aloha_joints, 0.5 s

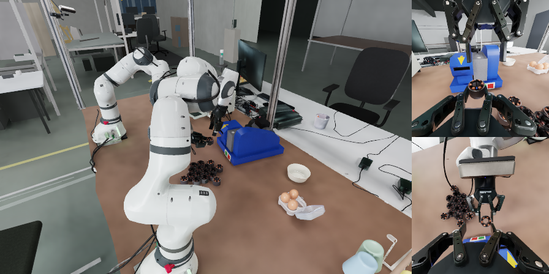R joints 57 29 -19 -90 24 108 -132, 445 -57 202, -26 8 -96, 31 95 0, 68. L joints -10 55 -58 -122 142 98 -131, 437 -29 121, 91 -28 -31, -30 -95 0, 43. Camera -126 -927 853, 43 71 -55, 86 -52 0
[-0.167, 0.954, -1.006, -2.131, 2.486, 1.711, -2.292, 0.49, 0.996, 0.501, -0.338, -1.574, 0.413, 1.882, -2.296, 0.78]

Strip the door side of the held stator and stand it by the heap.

[-0.151, 0.905, -1.008, -2.179, 2.496, 1.726, -2.320, 0.03, 0.985, 0.610, -0.308, -1.483, 0.445, 1.890, -2.271, 0.77]
